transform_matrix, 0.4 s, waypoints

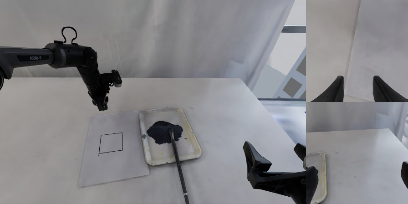R 184 -298 196, 98 -3 -18, -3 -100 1, 100. L 453 160 82, 18 0 -98, -91 -37 -17, 32. Camera 3 -46 473, 77 2 -64, 2 -100 0
right matrix: 0.181 -0.026 0.983 0.184 0.010 -1.000 -0.029 -0.298 0.983 0.015 -0.180 0.196; gripper: 0.100
left matrix: 0.363 -0.914 0.180 0.453 -0.929 -0.370 -0.003 0.160 0.069 -0.167 -0.984 0.082; gripper: 0.032

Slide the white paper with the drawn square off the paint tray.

left matrix: 0.186 -0.975 0.122 0.481 -0.982 -0.184 0.031 0.141 -0.008 -0.126 -0.992 0.054; gripper: 0.030
